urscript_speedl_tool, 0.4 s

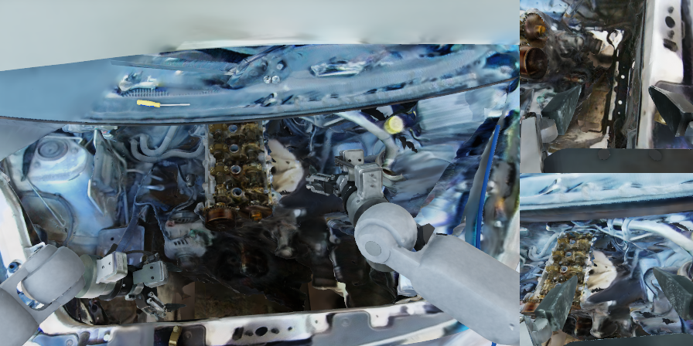R 144 844 507, -17 58 80, 98 1 21, 88. L -187 963 263, 59 79 15, 20 3 -98, 78. Camera 1960, -1 87 50, 100 1 0

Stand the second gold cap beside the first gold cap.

speedl(in_tool([0.000, 0.000, 0.000, 0.00, 0.00, 0.00]), a=5) # right
rq_move(0) # right
speedl(in_tool([0.057, -0.196, 0.073, 0.58, 0.09, -0.68]), a=5) # left
rq_move(31) # left
